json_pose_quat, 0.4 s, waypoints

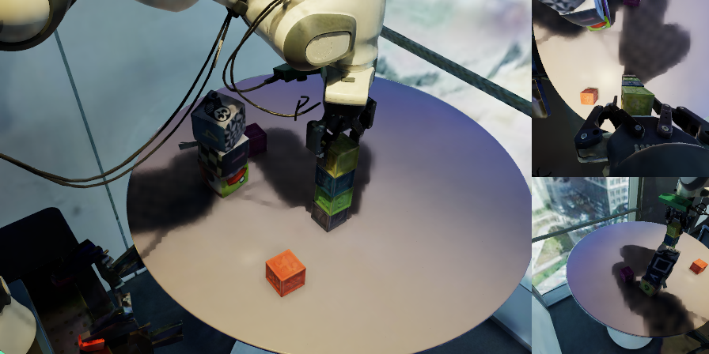R 652 -113 188, 0 0 -100, 100 0 0, 75. Camera 128 -609 807, 42 59 -69, 81 -59 0
{"arm": {"position": [0.652, -0.113, 0.188], "rotation": [0.002, -0.708, -0.706, 0.000], "gripper": 0.075}}

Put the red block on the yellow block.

{"arm": {"position": [0.651, -0.108, 0.188], "rotation": [0.003, -0.708, -0.706, 0.000]}}
